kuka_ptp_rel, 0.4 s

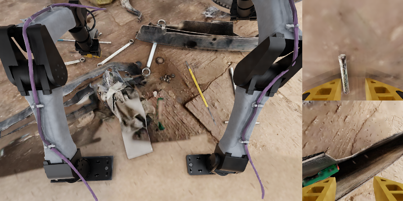R joints -9 142 145 -64 29 5, 555 -403 172, 35 -55 -76, -44 -81 39, 38. L joints 2 144 118 -59 0 4, 503 259 13, 10 1 -99, -4 -100 -1, 23. Camera 59 4 584, 33 -3 -94, -3 -100 2

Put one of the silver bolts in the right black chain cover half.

R: GRIP(39.6)
L: PTP_REL {A1 0.14, A2 -2.36, A3 -4.49, A4 4.14, A5 0.38, A6 0.17}
L: GRIP(24.3)
